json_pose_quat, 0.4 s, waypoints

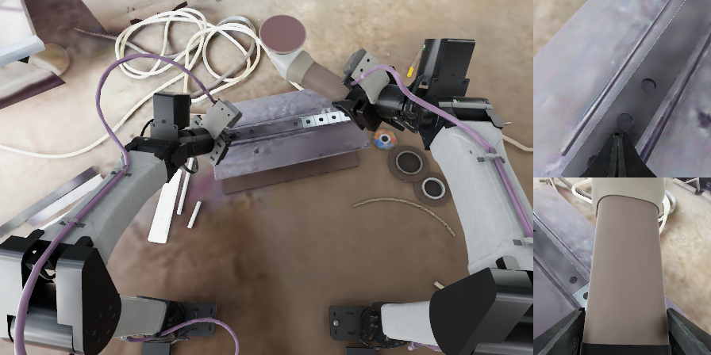R 452 -148 239, 56 61 -57, 81 -55 21, 50. L 414 104 126, 49 -50 -72, -70 -71 1, 0. Camera 108 -10 732, 32 4 -95, 2 -100 -3
{"right": {"position": [0.452, -0.148, 0.239], "rotation": [0.129, -0.757, -0.459, -0.447], "gripper": 0.050}, "left": {"position": [0.414, 0.104, 0.126], "rotation": [0.148, 0.858, -0.351, 0.345], "gripper": 0.000}}

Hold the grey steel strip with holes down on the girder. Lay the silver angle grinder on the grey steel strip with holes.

{"right": {"position": [0.455, -0.085, 0.206], "rotation": [0.111, -0.753, -0.446, -0.471], "gripper": 0.008}, "left": {"position": [0.403, 0.112, 0.099], "rotation": [0.143, 0.883, -0.334, 0.299]}}
